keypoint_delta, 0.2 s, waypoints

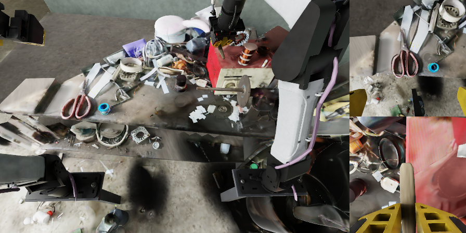R 167 366 530, 2 98 22, 99 -5 13, 14. L -362 241 350, 2 89 45, 100 -2 -1, 94. Camera 547, 1 85 52, 100 -1 0

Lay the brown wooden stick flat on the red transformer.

R512524520523502484496502478 L500500500
